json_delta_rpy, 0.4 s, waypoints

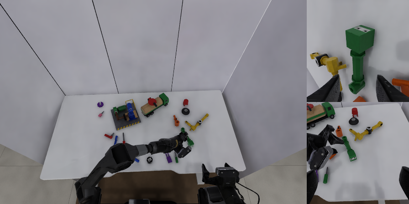R 99 -300 247, 85 9 -52, 7 -100 -6, 100. L 303 -195 65, 46 -54 -71, -35 62 -70, 44. Camera -105 -28 1071, 56 1 -83, 2 -100 -1

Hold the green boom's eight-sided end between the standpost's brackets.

{"right": {"position": {"x": 0.1, "y": 0.0, "z": 0.1}}, "left": {"position": {"x": 1.1, "y": -1.8, "z": 1.0}, "rotation": {"roll": -0.4, "pitch": -0.1, "yaw": 0.0}, "grip": 0.45}}
